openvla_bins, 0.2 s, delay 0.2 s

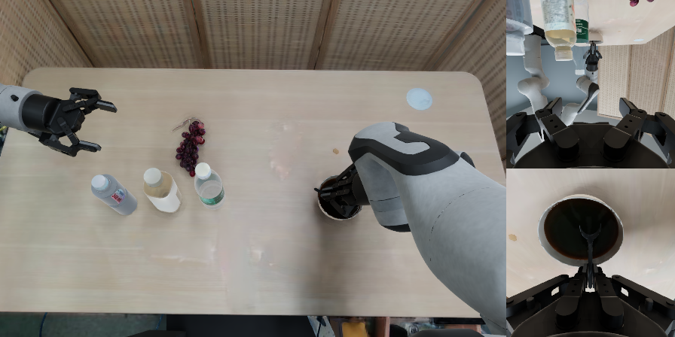R 183 60 837, -51 16 85, -31 88 -36, 7. L -308 -85 721, 97 22 -4, 22 -91 34, 85. Camera 894, 0 -35 -94

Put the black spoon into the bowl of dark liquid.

128 128 128 128 129 129 0 128 128 128 128 128 128 255
